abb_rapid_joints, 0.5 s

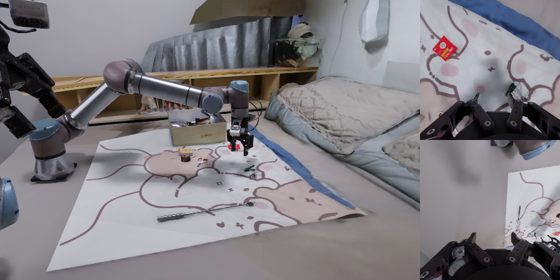R joints 45 -126 110 -95 -70 -41, 379 -371 421, 48 0 -88, 1 100 0, 88. L joints 77 -37 50 -106 -90 134, 839 244 75, 4 -1 -100, 54 -84 2, 71. Camera 570 -731 522, 12 93 -36, 99 -13 0
T_ROB_R: MoveAbsJ [44.7,-125.8,110.0,-95.0,-70.2,-40.7], vmax, fine, tool0;
T_ROB_R: g_MoveTo 87.5;
T_ROB_L: MoveAbsJ [76.6,-37.2,50.3,-105.7,-89.5,134.3], vmax, fine, tool0;
T_ROB_L: g_MoveTo 70.9;

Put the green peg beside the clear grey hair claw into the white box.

T_ROB_R: g_MoveTo 87.6;
T_ROB_L: MoveAbsJ [74.4,-26.7,31.1,-98.0,-89.4,149.5], vmax, fine, tool0;
T_ROB_L: g_MoveTo 71.3;
